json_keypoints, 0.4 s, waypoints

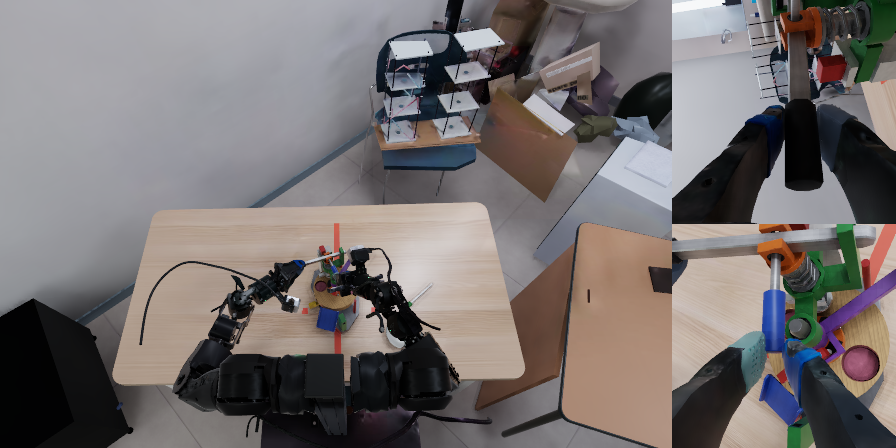R 318 -14 209, 54 53 -65, 37 -84 -38, 12. L 350 89 218, 63 -75 -21, -8 20 -98, 16. Camera -131 -18 1224, 52 1 -86, -2 -100 -2
{"right": {"points": [252.9, -78.1, 287.7, 311.7, -0.6, 215.6, 323.6, -27.6, 203.4]}, "left": {"points": [274.8, 179.0, 243.0, 348.7, 92.5, 200.9, 351.4, 85.2, 235.6]}}

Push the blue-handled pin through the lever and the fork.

{"right": {"points": [259.7, -75.0, 287.7, 320.4, -2.5, 213.2, 327.8, -19.4, 205.6]}, "left": {"points": [275.1, 179.0, 243.4, 349.7, 91.0, 208.9, 351.2, 86.9, 228.5]}}
